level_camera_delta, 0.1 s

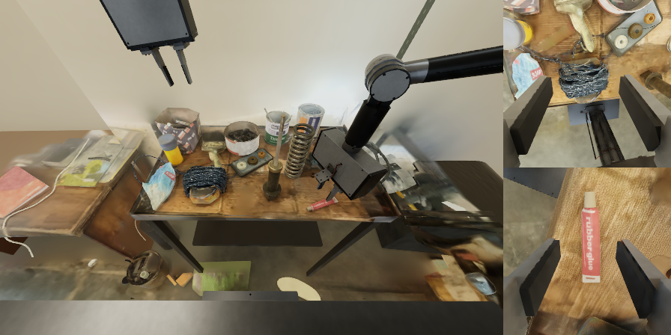R 208 403 274, -3 100 -2, -35 1 94, 35. L -184 173 460, 14 99 0, 99 -14 -6, 43. Base. Head 0 48. Camera 496, 0 74 67, 100 0 0

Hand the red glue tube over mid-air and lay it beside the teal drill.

R500482500500500500499 L500500500500500500501 B500500500 E500500
